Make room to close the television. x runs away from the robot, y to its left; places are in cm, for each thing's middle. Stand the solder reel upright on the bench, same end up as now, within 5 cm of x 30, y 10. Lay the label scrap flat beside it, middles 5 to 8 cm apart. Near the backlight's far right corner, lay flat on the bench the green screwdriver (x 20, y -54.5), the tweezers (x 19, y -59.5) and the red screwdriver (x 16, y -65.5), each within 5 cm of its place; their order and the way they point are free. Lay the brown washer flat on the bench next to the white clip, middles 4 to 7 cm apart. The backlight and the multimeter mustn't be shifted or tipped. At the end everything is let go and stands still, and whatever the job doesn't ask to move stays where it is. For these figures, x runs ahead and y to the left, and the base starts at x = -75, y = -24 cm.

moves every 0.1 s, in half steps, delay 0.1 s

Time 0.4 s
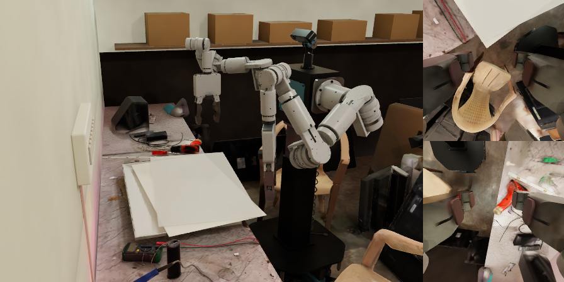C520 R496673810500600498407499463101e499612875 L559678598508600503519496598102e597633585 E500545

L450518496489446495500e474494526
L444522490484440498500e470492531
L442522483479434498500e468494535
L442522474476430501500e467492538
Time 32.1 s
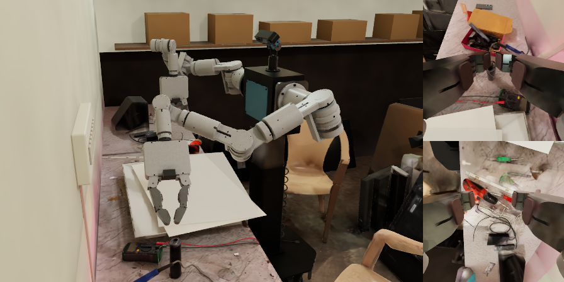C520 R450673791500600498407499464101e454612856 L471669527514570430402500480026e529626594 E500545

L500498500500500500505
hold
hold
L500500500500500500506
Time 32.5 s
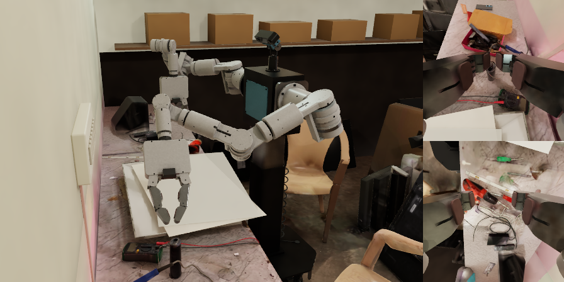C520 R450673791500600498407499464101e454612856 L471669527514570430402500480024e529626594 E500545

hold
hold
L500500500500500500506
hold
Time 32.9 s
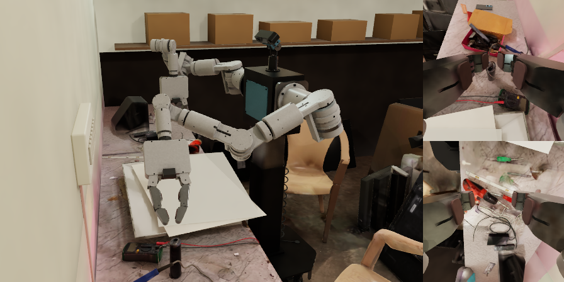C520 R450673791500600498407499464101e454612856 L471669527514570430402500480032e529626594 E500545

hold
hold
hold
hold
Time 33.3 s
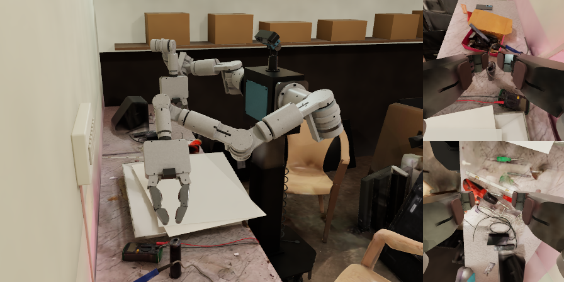C520 R450673791500600498407499464101e454612856 L471669527514570430402500480029e529626594 E500545

hold
L500500500500500500505
hold
hold
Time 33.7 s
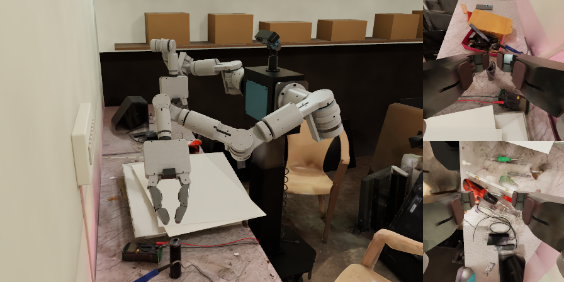C520 R450673791500600498407499464101e454612856 L471669527514570430402500480025e529626594 E500545

L500498500500500500507
hold
hold
hold
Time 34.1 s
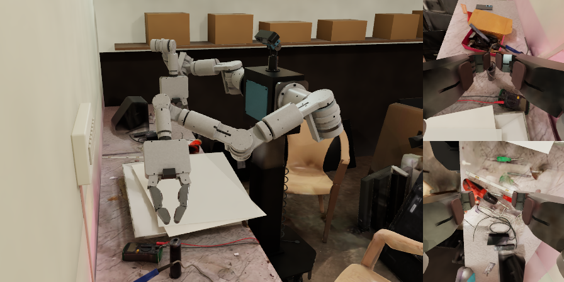C520 R450673791500600498407499464101e454612856 L471669527514570430402500480026e529626594 E500545

hold
hold
hold
L500500500500500500506
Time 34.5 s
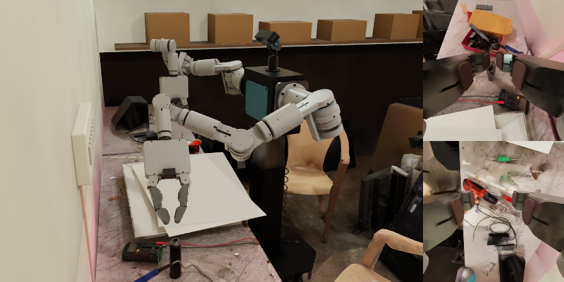C520 R450673791500600498407499464101e454612856 L471669527514570430402500480029e529626594 E500545

hold
hold
L500500500500500500505
hold
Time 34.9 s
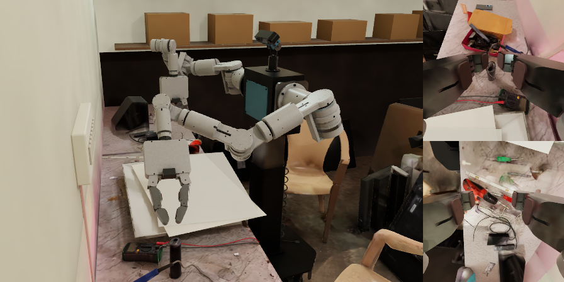C520 R450673791500600498407499464101e454612856 L471669527514570430402500480033e529626594 E500545

hold
hold
L500500500500500500505
hold
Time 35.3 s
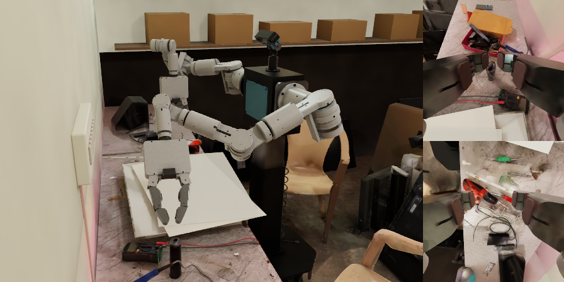C520 R450673791500600498407499464101e454612856 L471669527514570430402500480030e529626594 E500545

hold
L500500500500500500507
hold
hold
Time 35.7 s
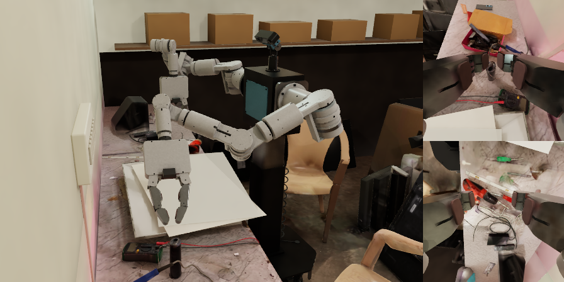C520 R450673791500600498407499464101e454612856 L471669527514570430402500480027e529626594 E500545

L500500500500500500505
hold
hold
hold
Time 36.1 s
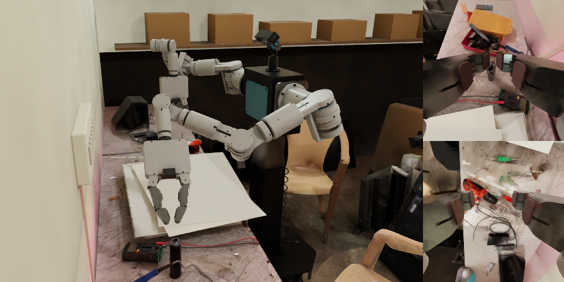C520 R450673791500600498407499464101e454612856 L471669527514570430402500480025e529626594 E500545

L500498500500500500506
hold
hold
L500500500500500500506
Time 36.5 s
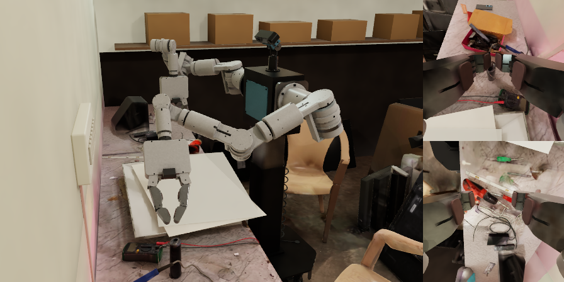C520 R450673791500600498407499464101e454612856 L471669527514570430402500480027e529626594 E500545

hold
hold
hold
L500500500500500500505
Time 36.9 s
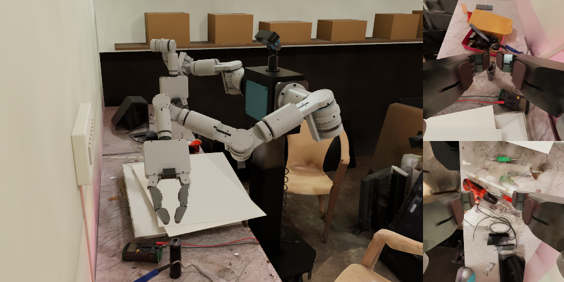C520 R450673791500600498407499464101e454612856 L471669527514570430402500480029e529626594 E500545

hold
hold
L500500500500500500507
hold
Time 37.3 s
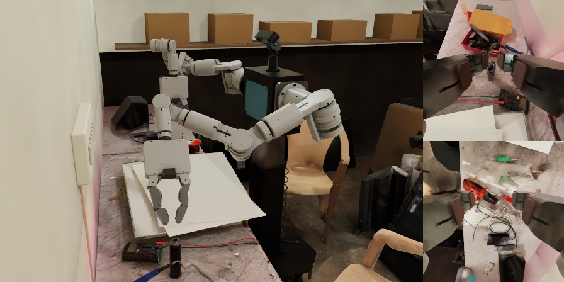C520 R450673791500600498407499464101e454612856 L471669527514570430402500480032e529626594 E500545

hold
L500500500500500500505
hold
hold
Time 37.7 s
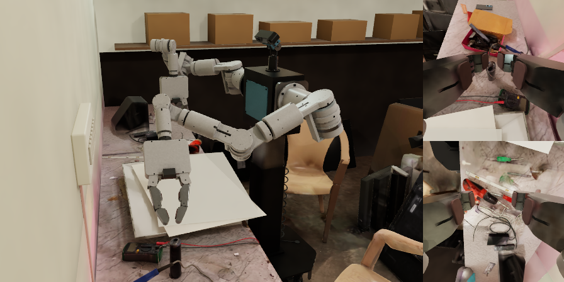C520 R450673791500600498407499464101e454612856 L471669527514570430402500480028e529626594 E500545

hold
L500498500500500500506
hold
hold
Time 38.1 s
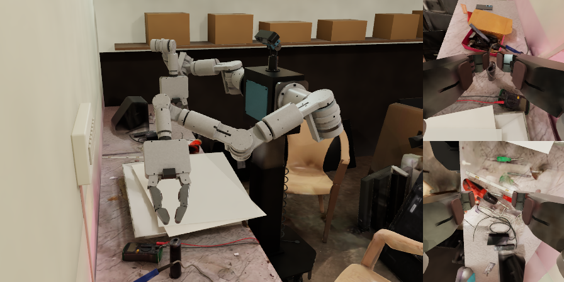C520 R450673791500600498407499464101e454612856 L471669527514570430402500480026e529626594 E500545

L500500500500500500506
hold
hold
hold
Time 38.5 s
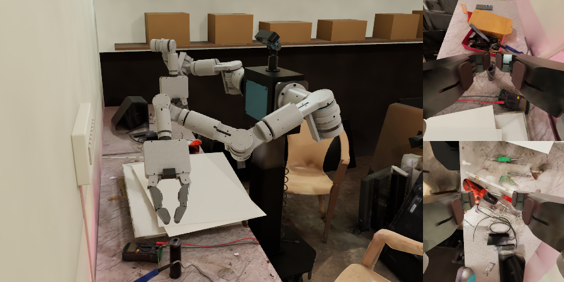C520 R450673791500600498407499464101e454612856 L471669527514570430402500480026e529626594 E500545

L500500500500500500505
hold
hold
L500500500500500500506
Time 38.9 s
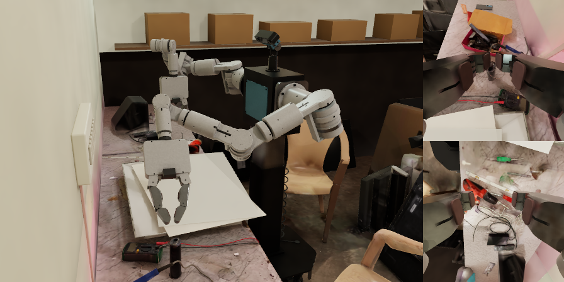C520 R450673791500600498407499464101e454612856 L471669527514570430402500480028e529626594 E500545

hold
hold
hold
hold
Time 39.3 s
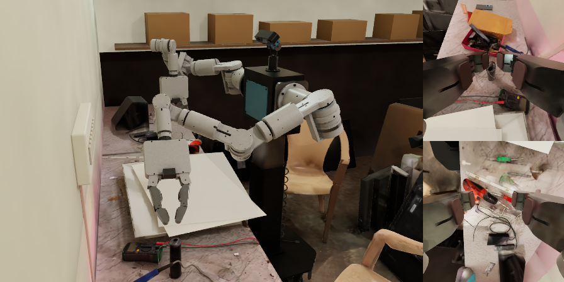C520 R450673791500600498407499464101e454612856 L471669527514570430402500480031e529626594 E500545

hold
hold
L500498500500500500505
hold
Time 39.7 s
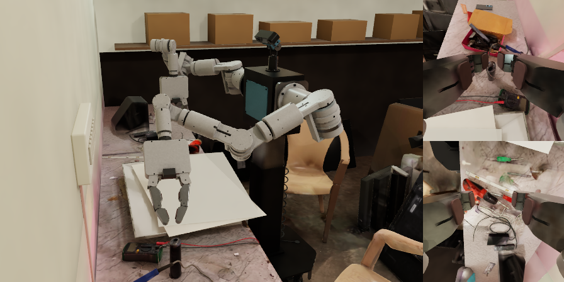C520 R450673791500600498407499464101e454612856 L471669527514570430402500480030e529626594 E500545

hold
L500500500500500500506
hold
hold
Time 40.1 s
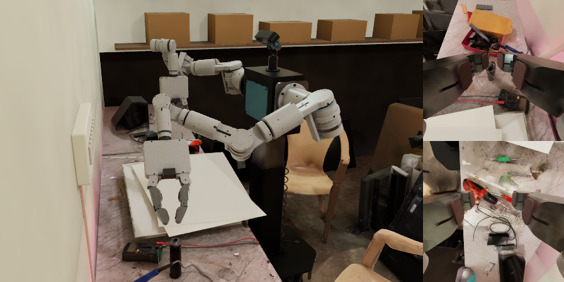C520 R450673791500600498407499464101e454612856 L471669527514570430402500480028e529626594 E500545

hold
L500500500500500500505
hold
hold
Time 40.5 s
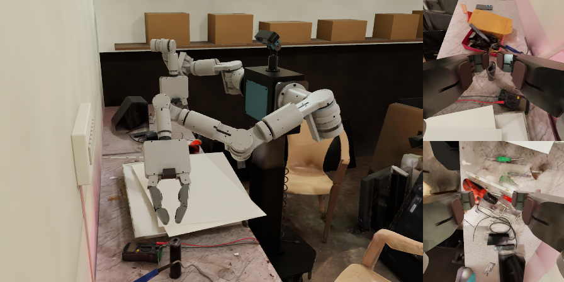C520 R450673791500600498407499464101e454612856 L471669527514570430402500480030e529626594 E500545

L500500500500500500505
hold
hold
hold
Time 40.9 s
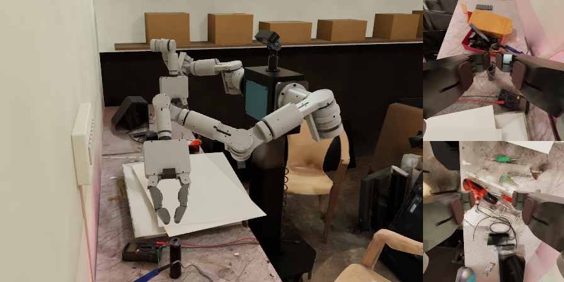C520 R450673791500600498407499464101e454612856 L471669527514570430402500480025e529626594 E500545

L500500500500500500505
hold
hold
L500500500500500500506
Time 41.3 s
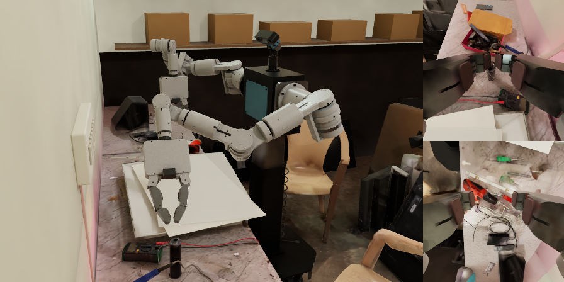C520 R450673791500600498407499464101e454612856 L471669527514570430402500480023e529626594 E500545

hold
hold
hold
L500500500500500500505
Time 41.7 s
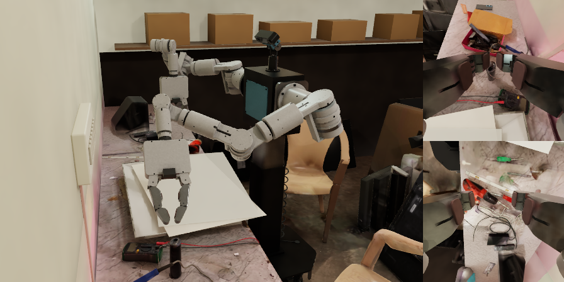C520 R450673791500600498407499464101e454612856 L471669527514570430402500480029e529626594 E500545

hold
hold
L500498500500500500506
hold
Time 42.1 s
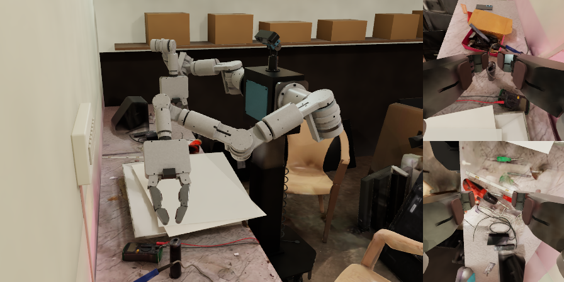C520 R450673791500600498407499464101e454612856 L471669527514570430402500480032e529626594 E500545

hold
hold
L500500500500500500505
hold
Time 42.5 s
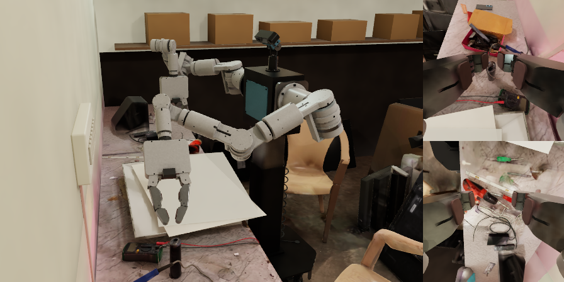C520 R450673791500600498407499464101e454612856 L471669527514570430402500480029e529626594 E500545

hold
L500500500500500500507
hold
hold
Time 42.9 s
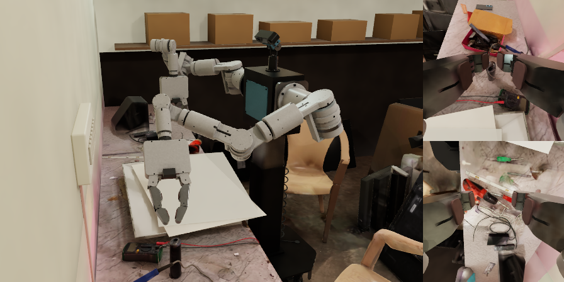C520 R450673791500600498407499464101e454612856 L471669527514570430402500480026e529626594 E500545

L500500500500500500506
L500500500500500500533
L500498500500500500531
L500500500500500500510
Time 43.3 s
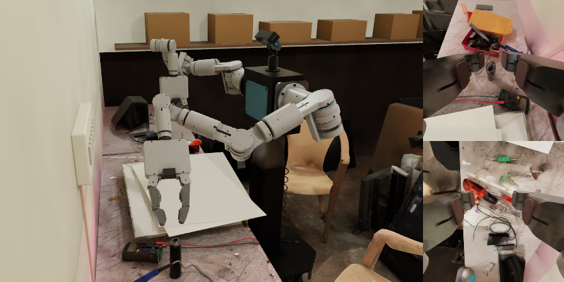C520 R450673791500600498407499464101e454612856 L471669527514570430402500480058e529626594 E500545

hold
hold
hold
hold
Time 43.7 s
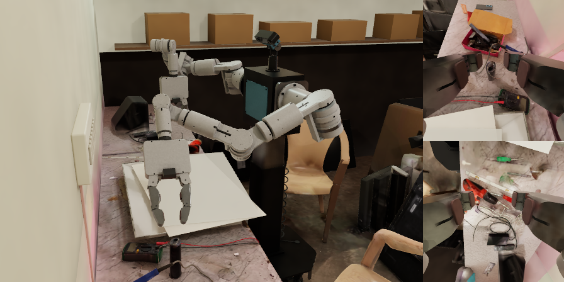C520 R450673791500600498407499464101e454612856 L471669527514570430402500480063e529626594 E500545

hold
hold
hold
hold
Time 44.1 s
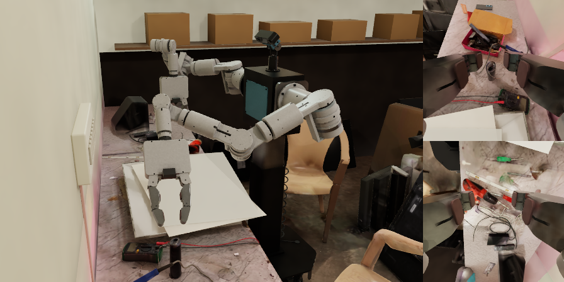C520 R450673791500600498407499464101e454612856 L471669527514570430402500480062e529626594 E500545

hold
hold
hold
hold
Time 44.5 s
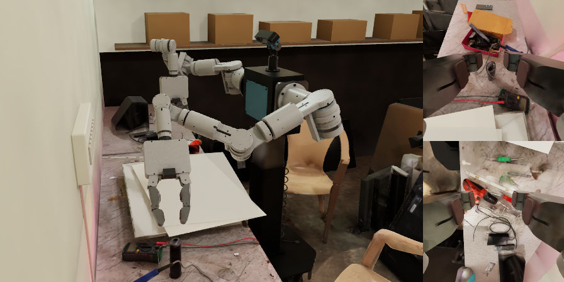C520 R450673791500600498407499464101e454612856 L471669527514570430402500480062e529626594 E500545

hold
hold
hold
hold
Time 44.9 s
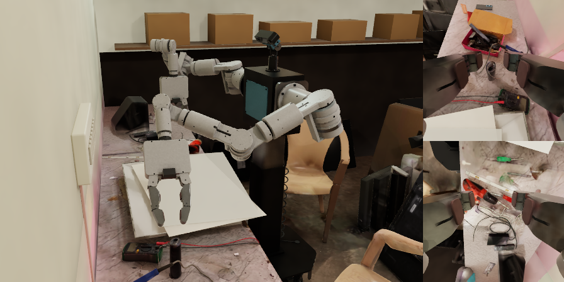C520 R450673791500600498407499464101e454612856 L471669527514570430402500480062e529626594 E500545

hold
L500498500500500500505
hold
hold
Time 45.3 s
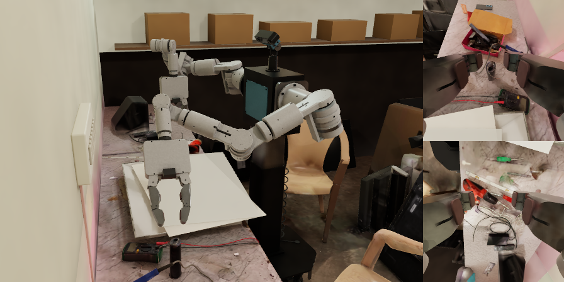C520 R450673791500600498407499464101e454612856 L471669527514570430402500480062e529626594 E500545

hold
hold
hold
hold
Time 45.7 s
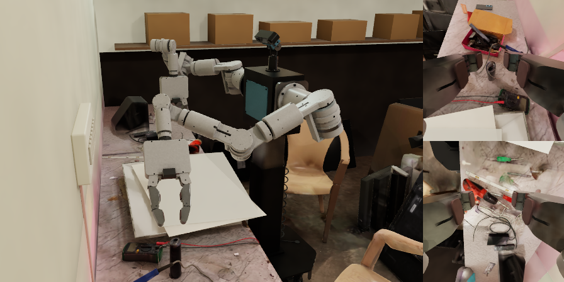C520 R450673791500600498407499464101e454612856 L471669527514570430402500480061e529626594 E500545

hold
hold
hold
hold
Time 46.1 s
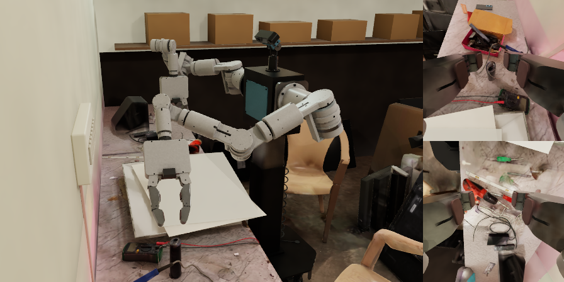C520 R450673791500600498407499464101e454612856 L471669527514570430402500480061e529626594 E500545

hold
hold
hold
hold
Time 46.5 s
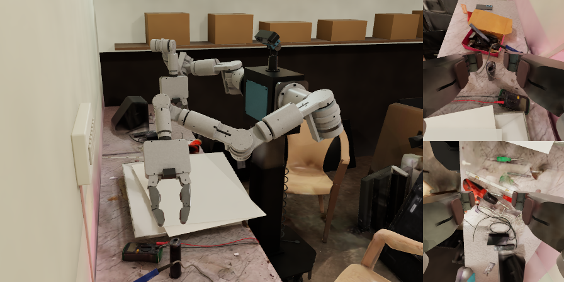C520 R450673791500600498407499464101e454612856 L471669527514570430402500480063e529626594 E500545

hold
hold
hold
hold
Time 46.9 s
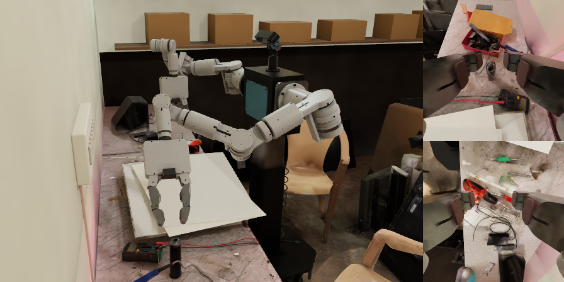C520 R450673791500600498407499464101e454612856 L471669527514570430402500480061e529626594 E500545

hold
hold
hold
hold
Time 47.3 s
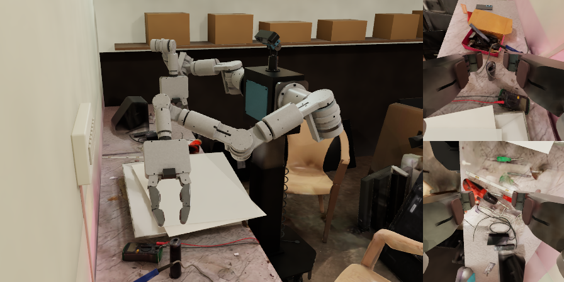C520 R450673791500600498407499464101e454612856 L471669527514570430402500480060e529626594 E500545

hold
L502512501500508500500
L506522502500514500500
L508530501500516500500
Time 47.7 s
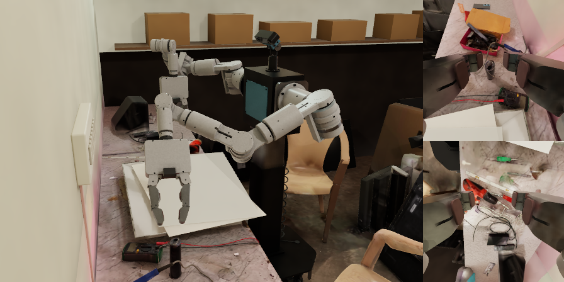C520 R450673791500600498407499464101e454612856 L470670528511571430401499484060e531629593 E500545

L506528500500516500505
L506528500500516500500
L504518500500510500500
L505518498500506500500
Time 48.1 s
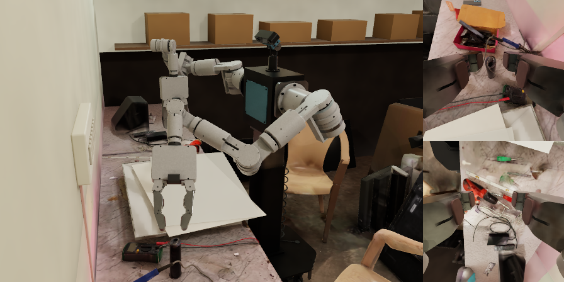C520 R450673791500600498407499464101e454612856 L471676529503571430400500495059e536639587 E500545

L503520499500504500505
L503520499500504500500
L503516499
L501512498
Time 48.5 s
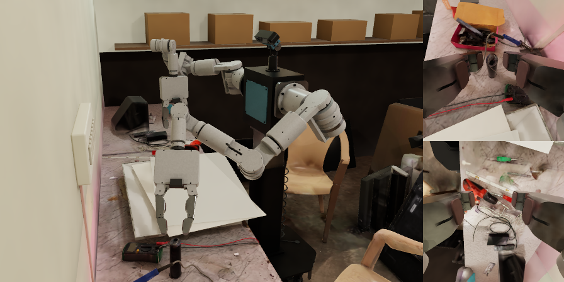C520 R450673791500600498407499464101e454612856 L472679528501571430400500498060e539643586 E500545

L501512498
L501512498
L501512498
L501510498
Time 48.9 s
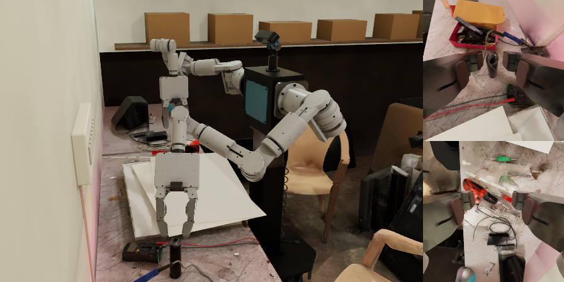C520 R450673791500600498407499464101e454612856 L472682528501571430400500499059e540645585 E500545

L501510498498500499505
L500508500
L500506500
L501506498
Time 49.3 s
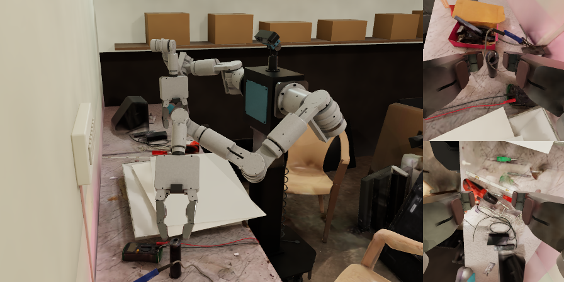C520 R450673791500600498407499464101e454612856 L472684528501571429400500499059e541646586 E500545

L501506498
L500506500
L498504499
L498504499
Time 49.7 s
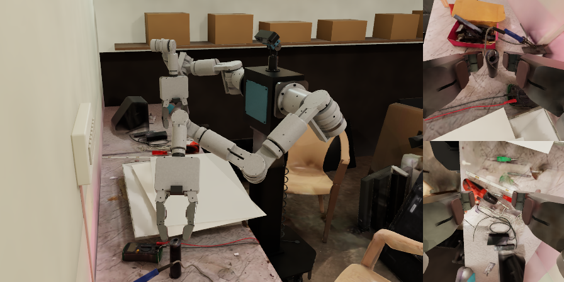C520 R450673791500600498407499464101e454612856 L473685527501571429400500499059e541646585 E500545

L500504500
L501504498
L501504498
L500504500
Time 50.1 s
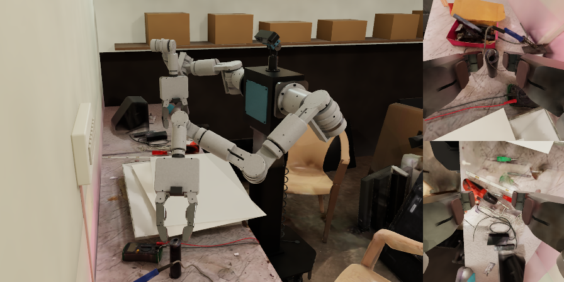C520 R450673791500600498407499464101e454612856 L472686527501571429400500499060e541647586 E500545

L500504500
L500504500
L501506498
L501504498
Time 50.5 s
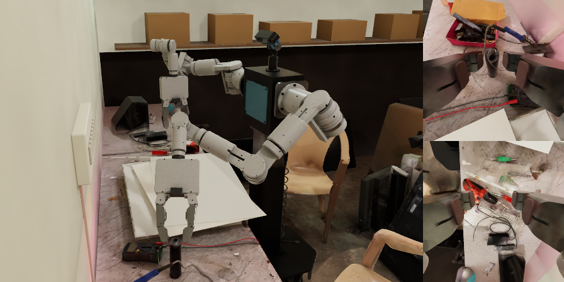C520 R450673791500600498407499464101e454612856 L472687527501571429400500499060e541647585 E500545

L500502500
hold
hold
hold
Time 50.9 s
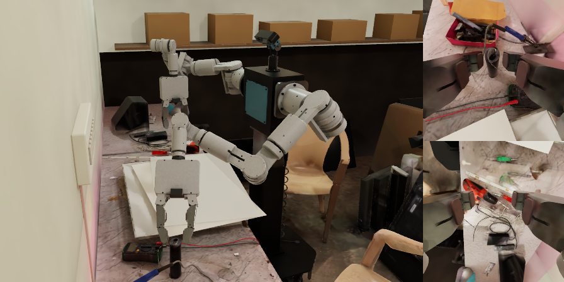C520 R450673791500600498407499464101e454612856 L473688527501571429400501499060e542648585 E500545

hold
hold
hold
hold
